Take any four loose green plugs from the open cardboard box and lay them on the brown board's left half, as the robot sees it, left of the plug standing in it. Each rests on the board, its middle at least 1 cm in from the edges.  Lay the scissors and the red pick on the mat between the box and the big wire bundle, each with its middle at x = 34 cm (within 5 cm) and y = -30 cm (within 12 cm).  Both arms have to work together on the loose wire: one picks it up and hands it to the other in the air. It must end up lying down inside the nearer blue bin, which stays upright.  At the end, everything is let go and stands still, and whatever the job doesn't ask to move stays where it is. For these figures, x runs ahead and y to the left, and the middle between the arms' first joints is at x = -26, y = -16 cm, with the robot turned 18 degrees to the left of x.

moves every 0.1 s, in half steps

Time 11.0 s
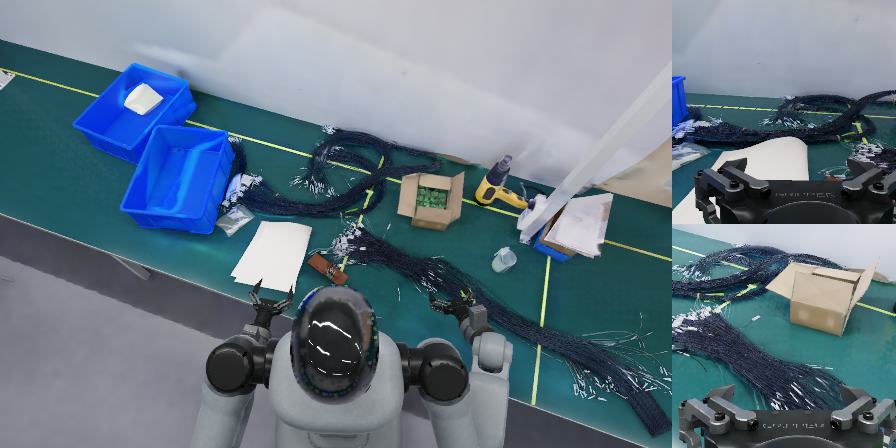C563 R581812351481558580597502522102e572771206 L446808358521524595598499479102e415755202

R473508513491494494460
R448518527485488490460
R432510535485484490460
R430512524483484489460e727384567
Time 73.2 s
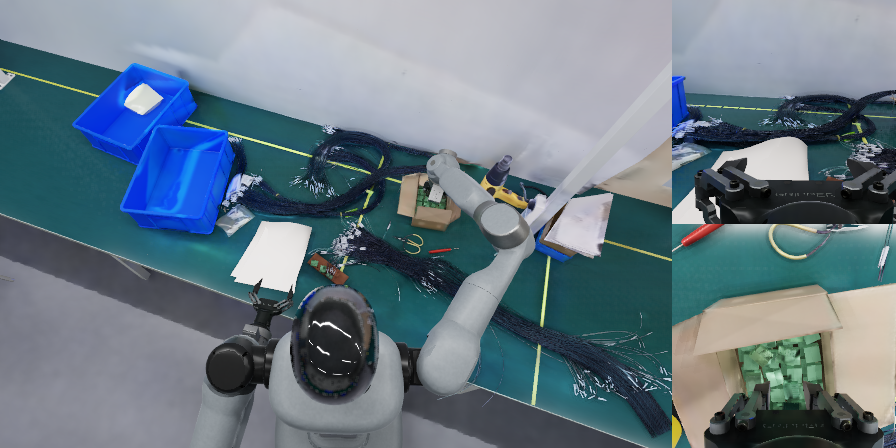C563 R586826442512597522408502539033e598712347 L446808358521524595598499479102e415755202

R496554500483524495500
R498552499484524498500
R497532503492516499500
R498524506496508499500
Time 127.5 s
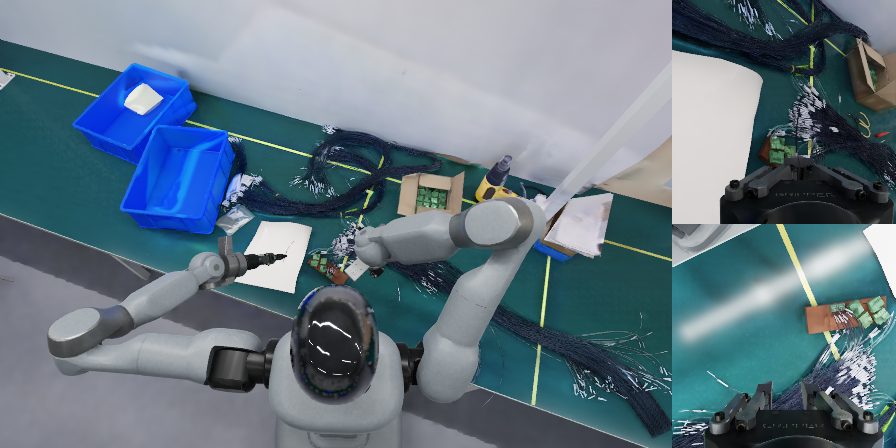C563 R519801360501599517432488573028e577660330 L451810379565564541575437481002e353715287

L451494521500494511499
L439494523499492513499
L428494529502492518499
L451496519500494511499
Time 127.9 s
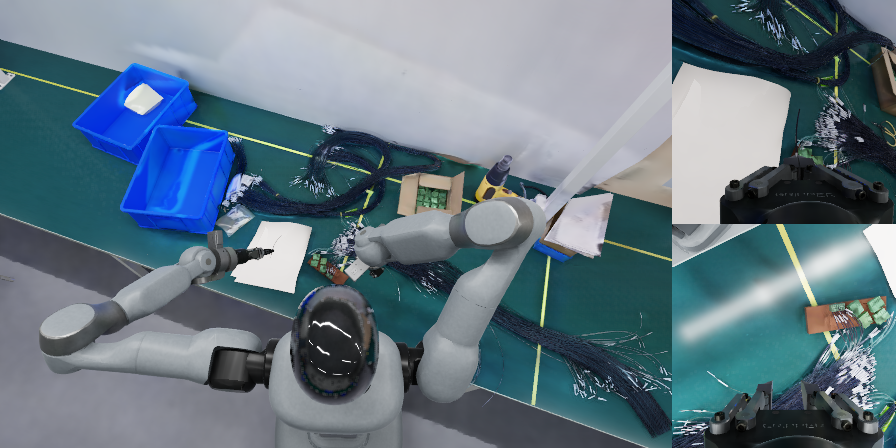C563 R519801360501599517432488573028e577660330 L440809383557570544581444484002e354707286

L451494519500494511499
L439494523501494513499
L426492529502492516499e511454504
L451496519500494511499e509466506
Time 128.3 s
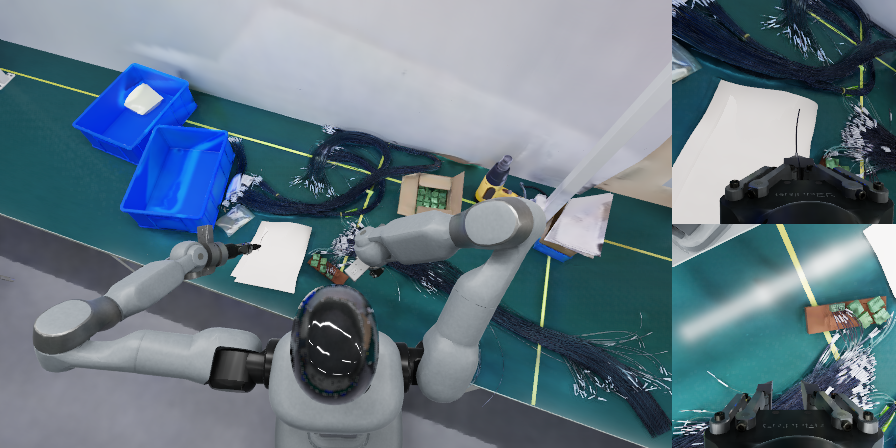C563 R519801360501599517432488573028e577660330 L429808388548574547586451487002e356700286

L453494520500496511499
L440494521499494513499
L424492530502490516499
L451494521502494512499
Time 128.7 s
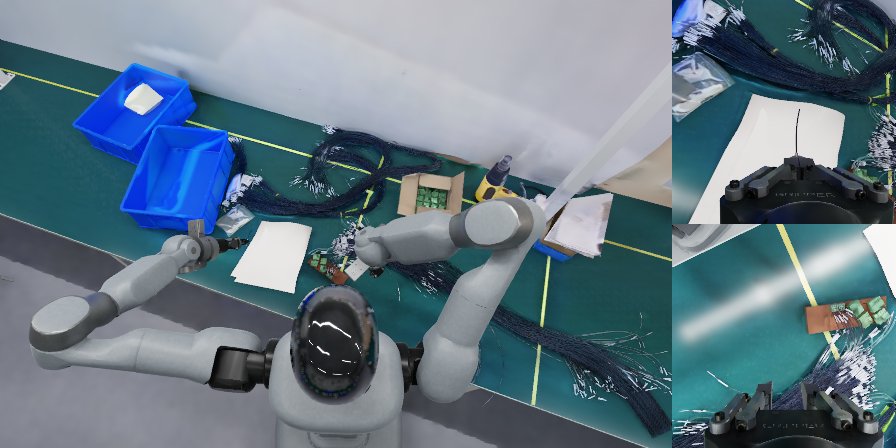C563 R519801360501599517432488573028e577660330 L418807392540578549591459491002e357695287

L451494519500494511499
L438492525501494513499
L425490531502492516499e513468511
L450494519500494511499e512470513
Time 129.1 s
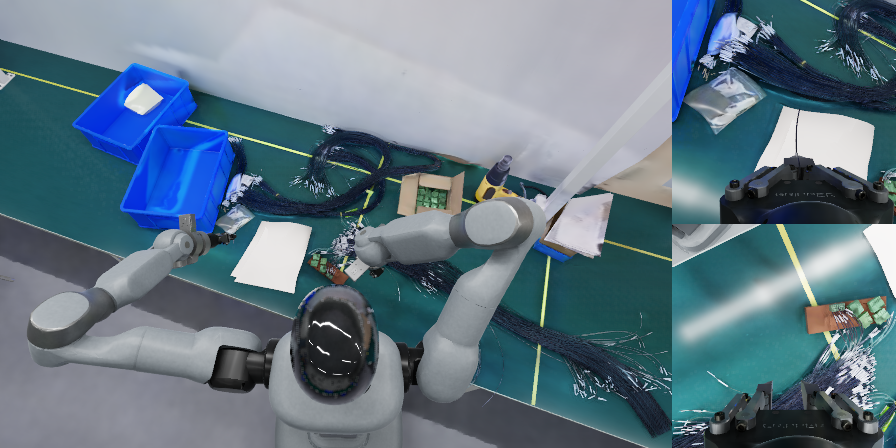C563 R519801360501599517432488573028e577660330 L406806396531581550594467494002e358691288

L451494519500494511499
L439494523500494515499
L426490529502492518499
L451492519500494511499
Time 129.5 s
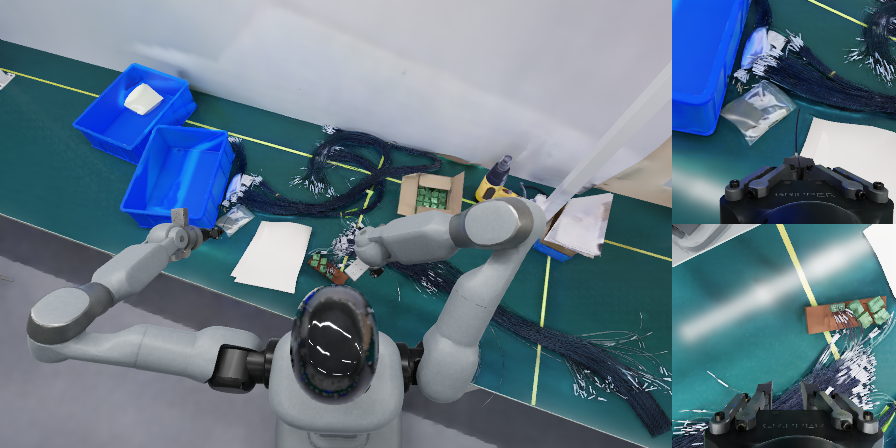C563 R519801360501599517432488573028e577660330 L395804400521583552597476498002e360688289

L450492519500494511499e511478515
L437492524501494513499e514474519
L427488531502492516499
L451494519502494512499
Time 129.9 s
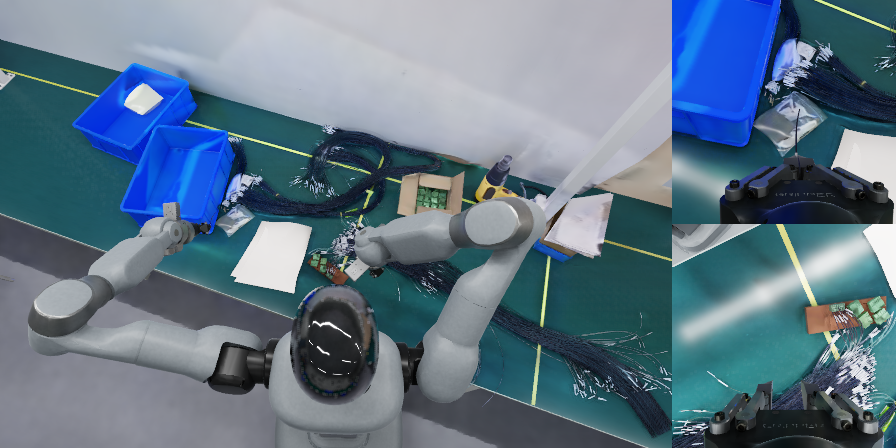C563 R519801360501599517432488573028e577660330 L384803404512584553599485502002e362685292

L454492525500496511499
L442492533501494513499
L427488542502492516499e515484534
L454494525500494511499e516478530
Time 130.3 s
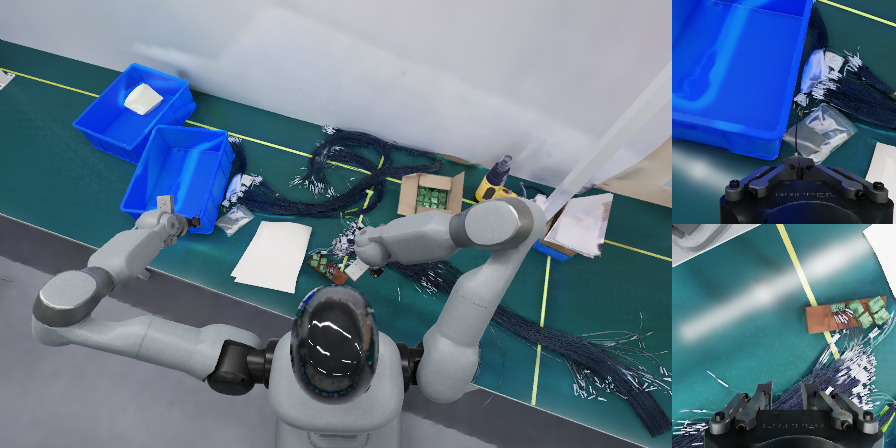C563 R519801360501599517432488573028e577660330 L373802410502585553600494506002e363684297

L459492533502494512499
L451496543501494513499
L441492552502492516499
L458492535502494512499
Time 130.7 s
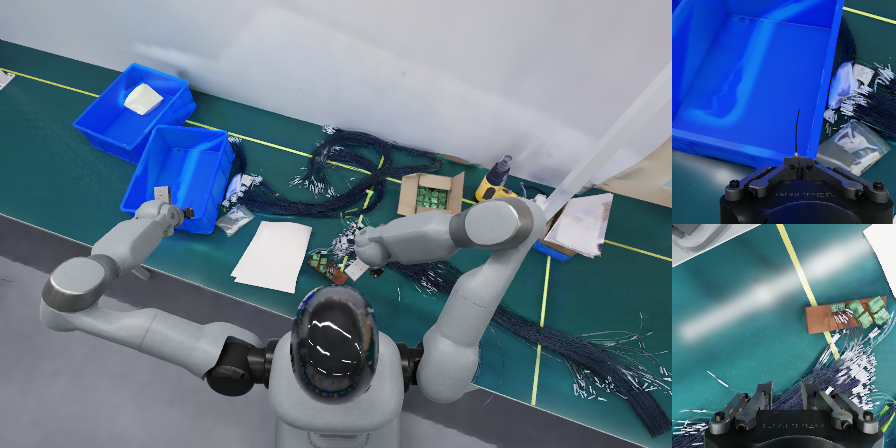C563 R519801360501599517432488573028e577660330 L364801418492584553599503510002e365684304

L467494541500494511499e522488543
L460494553501492513499e529488561
L453490565502492516499
L467496541500496511499
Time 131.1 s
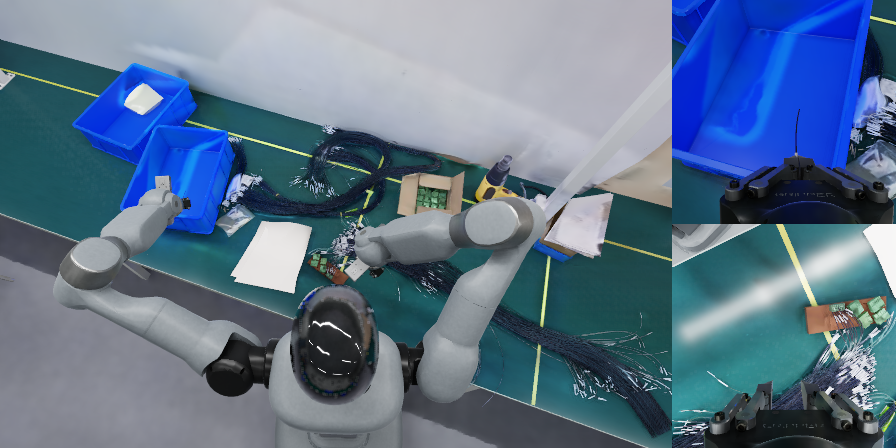C563 R519801360501599517432488573028e577660330 L357801427483583553598511514002e370683315

L473494545502496512499
L470496559501494513499
L469494572501494513499
L474494548501496509499
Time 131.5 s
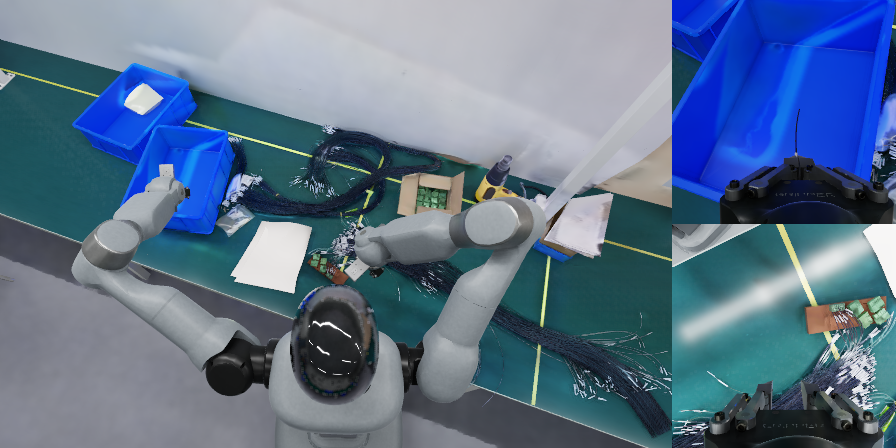C563 R519801360501599517432488573028e577660330 L352801438475581552597519517002e376685326

L475500546
L473506558
L467502571
L474496550
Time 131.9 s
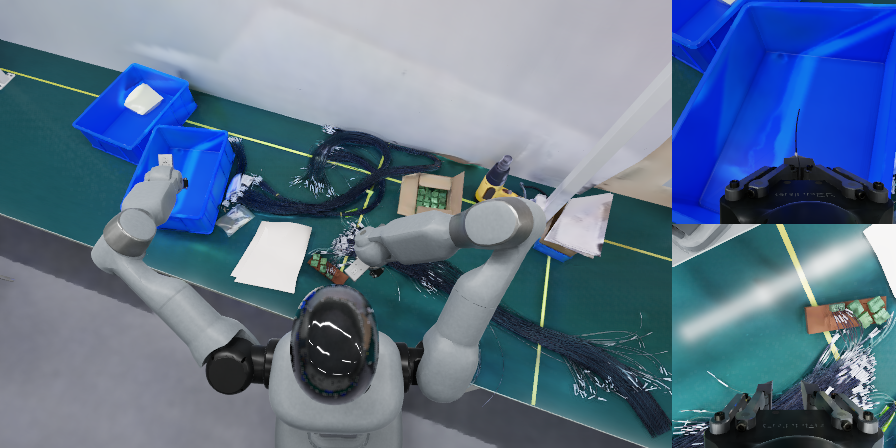C563 R519801360501599517432488573028e577660330 L348803448474581552596520517002e381691335

L476512544
L477532551
L475538557
L478516539
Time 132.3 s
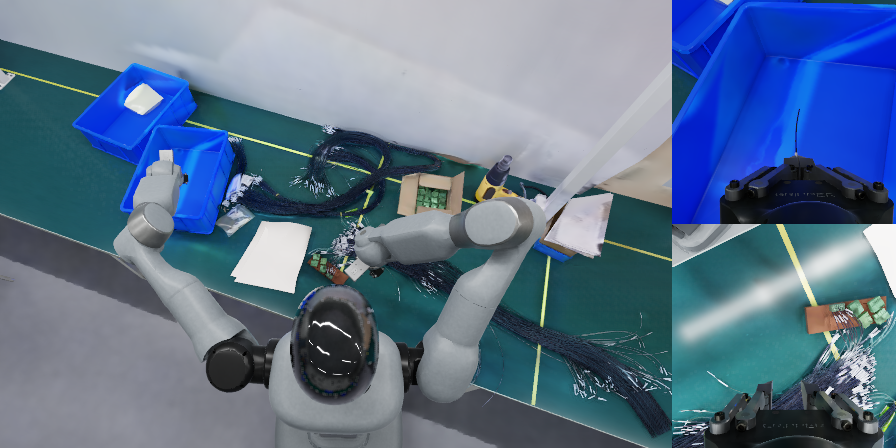C563 R519801360501599517432488573028e577660330 L344809457474581552596520517002e386700344

L483526526
L489550523
L491568522
L491536518
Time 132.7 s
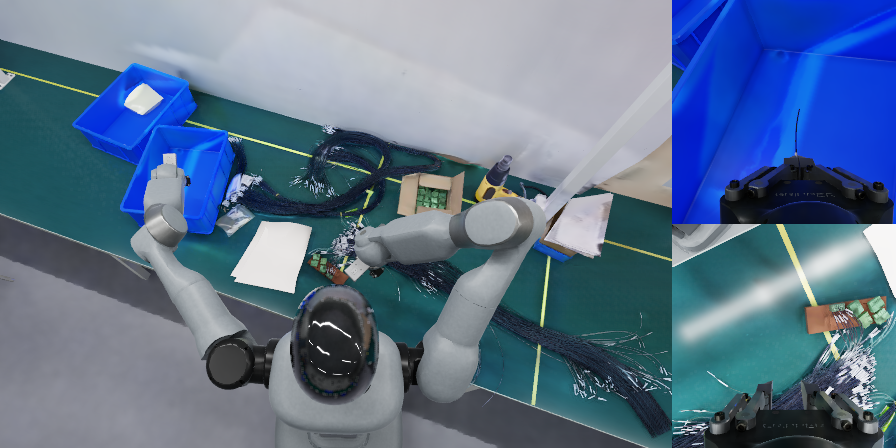C563 R519801360501599517432488573028e577660330 L343820461474582552596520517002e389711349

L493536512
L498552510
L502572501
L499542504
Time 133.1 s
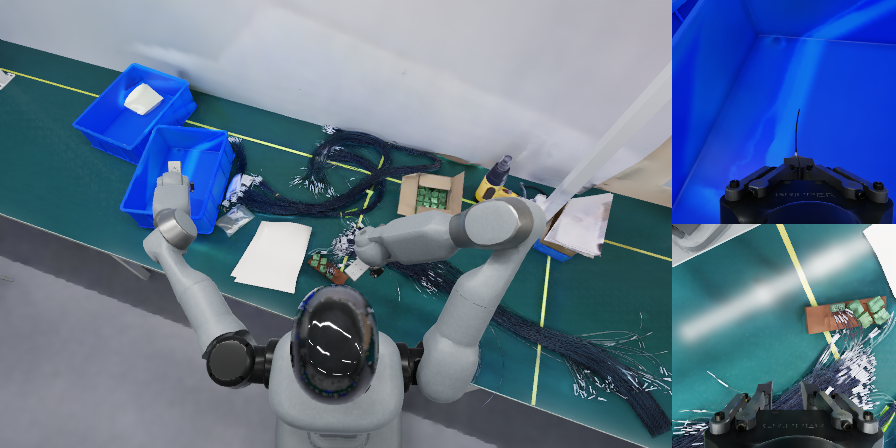C563 R519801360501599517432488573028e577660330 L342831461474581552596520518002e391720351

L498532506
L501532509
L503538503
L500526504
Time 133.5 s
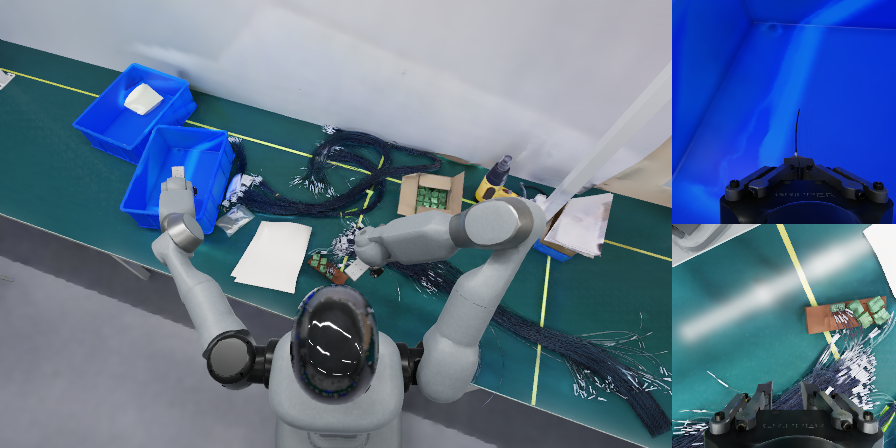C563 R519801360501599517432488573028e577660330 L342839462473581552596520518002e393727352

L498518506
L500516504
L502514505
L502512505
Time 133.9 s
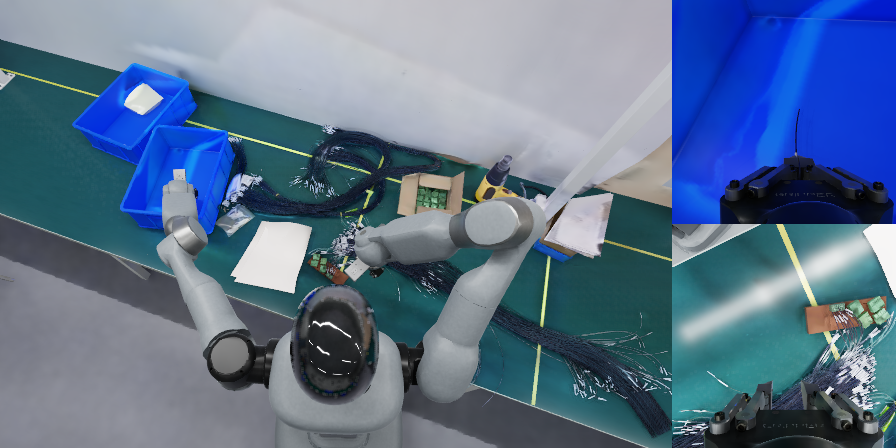C563 R519801360501599517432488573028e577660330 L342843462473581552596520518002e394732353

L502510505
L500510504
L501510503
L501506503
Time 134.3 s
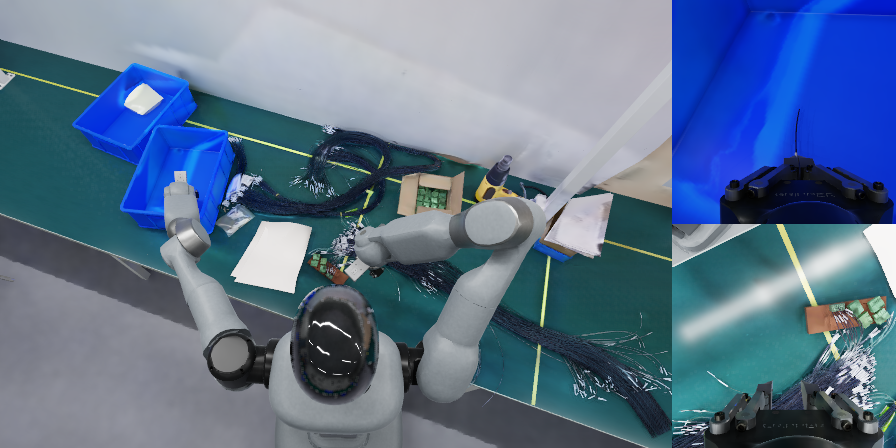C563 R519801360501599517432488573028e577660330 L342845462473581552596520518002e395735353

L503500503
L505498504
L503498503
hold
L501498503
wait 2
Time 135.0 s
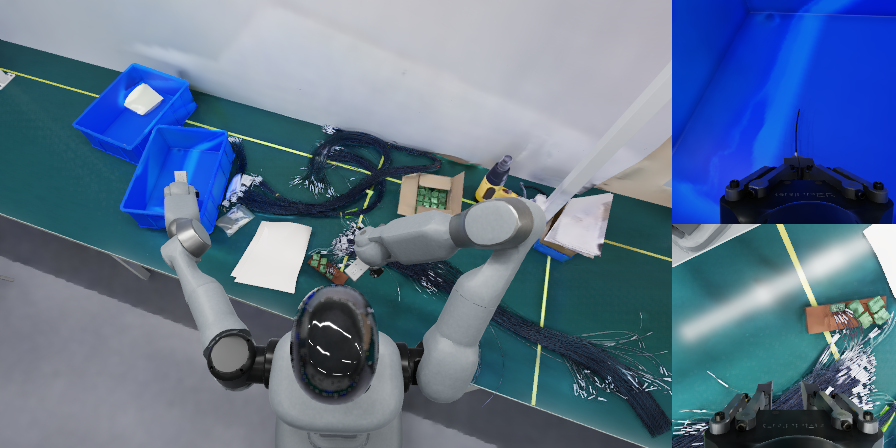C563 R519801360501599517432488573028e577660330 L342845462473581552596520518002e395735353

L501498503502500501521
L502500501502500501521
L501502498501500498516
L497502497498498499505
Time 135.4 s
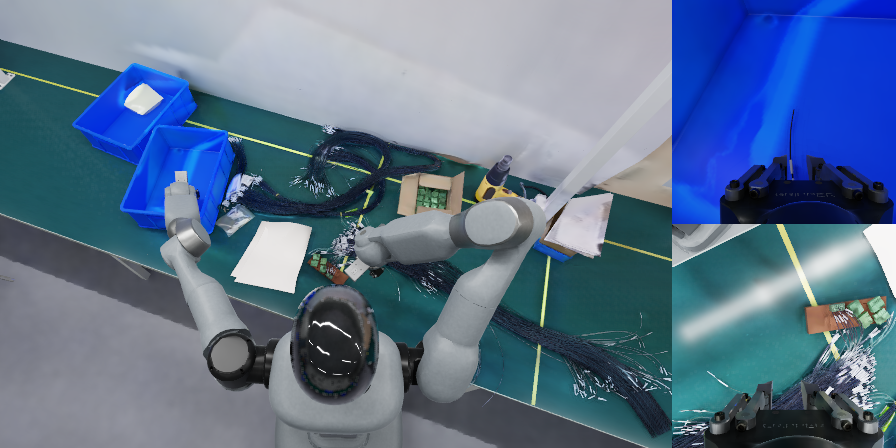C563 R519801360501599517432488573028e577660330 L342845462474581553596520518021e395735353

hold
L500498504
hold
L501458492
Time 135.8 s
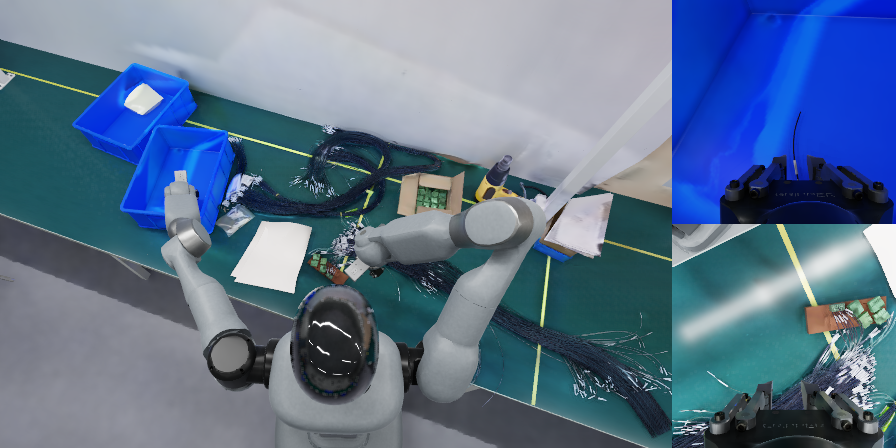C563 R519801360501599517432488573028e577660330 L342845462473581552596520519021e395735353

L504414484
L503394482
L511410472
L509412471
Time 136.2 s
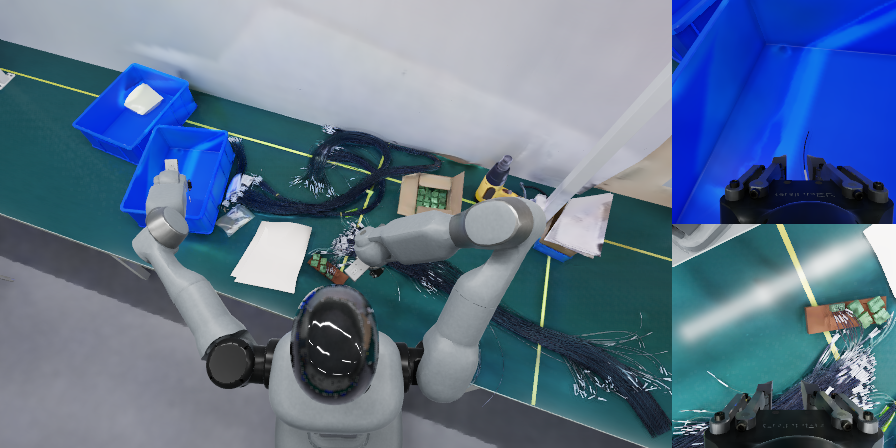C563 R519801360501599517432488573028e577660330 L342822459473580553596520519021e388710348

L506406474
L503404475
L503404475
L502446484
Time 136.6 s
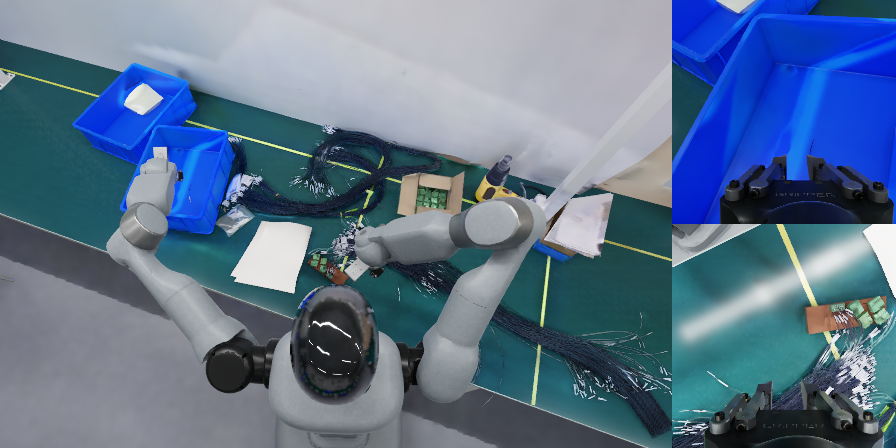C563 R519801360501599517432488573028e577660330 L343802456473580553596520519021e384695340

L501488492
L497512490
L496506494
L496502499
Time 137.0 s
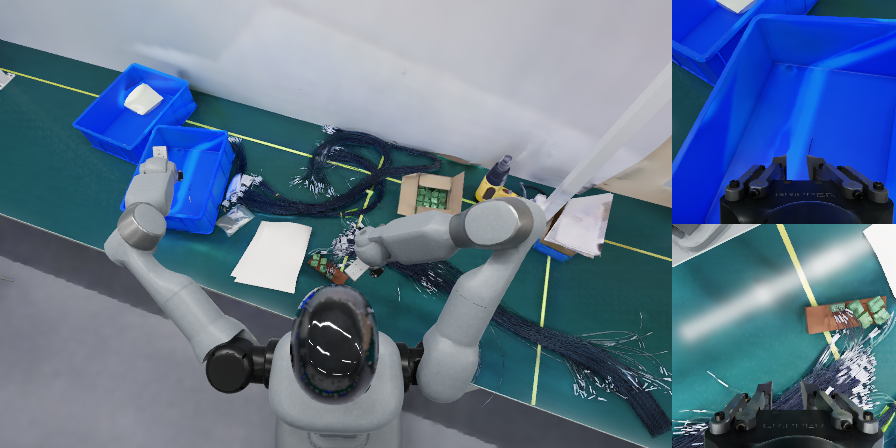C563 R519801360501599517432488573028e577660330 L343802455473581552596520519021e383694340

hold
hold
hold
hold
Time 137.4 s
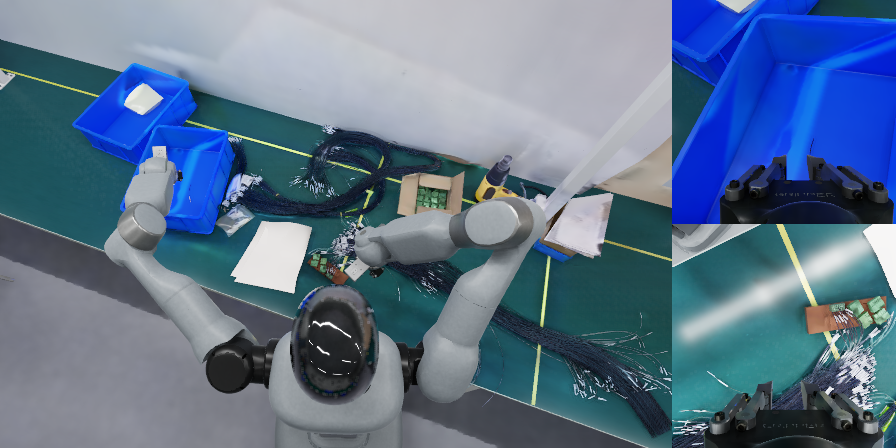C563 R519801360501599517432488573028e577660330 L342802455473581552596520519021e383694340

hold
hold
hold
hold
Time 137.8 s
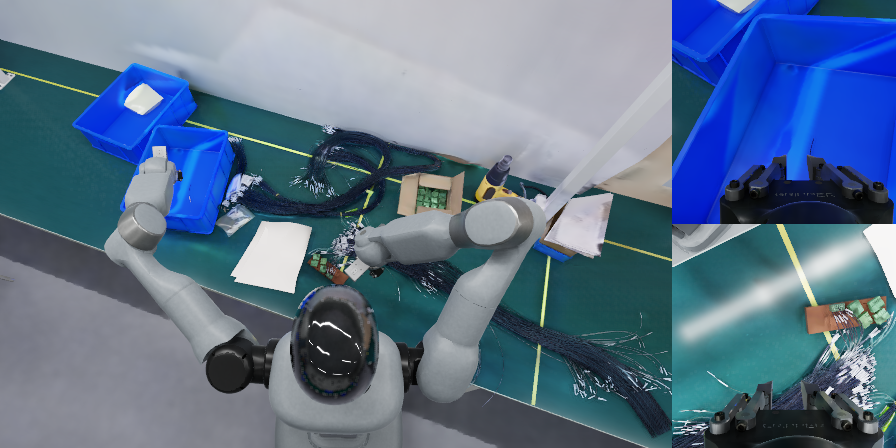C563 R519801360501599517432488573028e577660330 L342802455473581552596520519021e383694340

hold
hold
hold
hold
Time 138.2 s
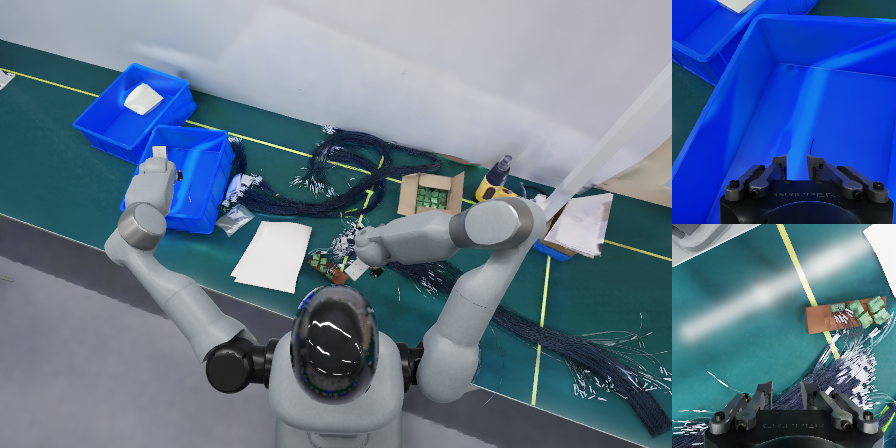C563 R519801360501599517432488573028e577660330 L343802455473581552596520519021e383694340

hold
hold
hold
hold
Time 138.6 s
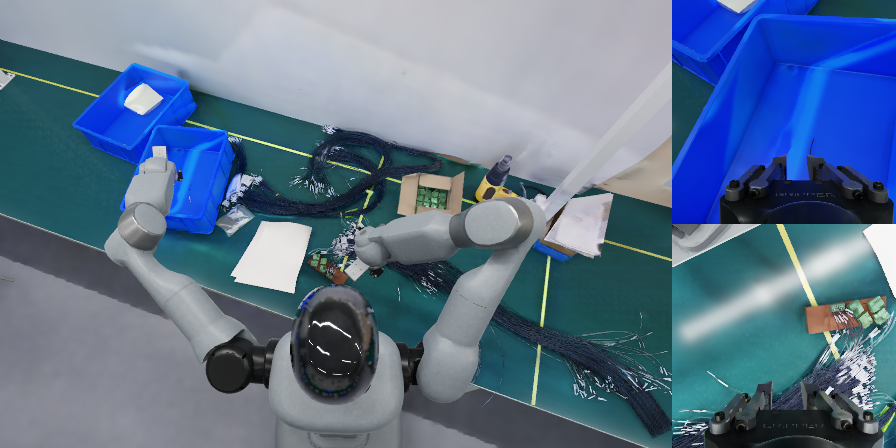C563 R519801360501599517432488573028e577660330 L343802455473581552596520519021e383694340

done
